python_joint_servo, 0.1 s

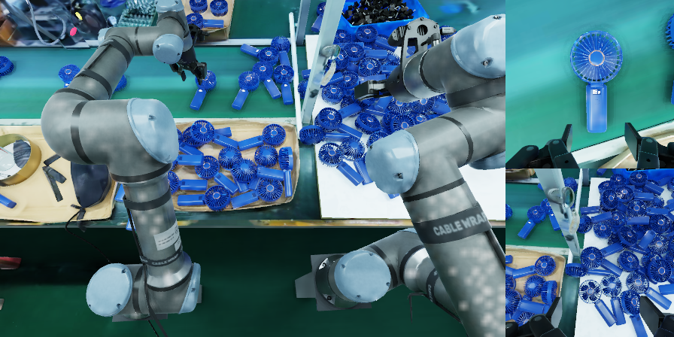R joints -71 -54 -112 -77 82 16, 378 -354 418, 47 2 -88, 2 -100 -1, 87. L joints -91 -126 -72 -72 90 19, 723 157 124, 1 0 -100, -35 -94 0, 64. Camera -40 -49 948, 42 -1 -91, -5 -100 -2
right.servo_j([-1.241, -0.944, -1.958, -1.337, 1.435, 0.279])
right.gripper.move(0.087)
left.servo_j([-1.588, -2.207, -1.251, -1.251, 1.570, 0.336])
left.gripper.move(0.064)

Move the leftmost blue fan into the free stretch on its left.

left.servo_j([-1.603, -2.292, -1.213, -1.212, 1.571, 0.324])
left.gripper.move(0.063)
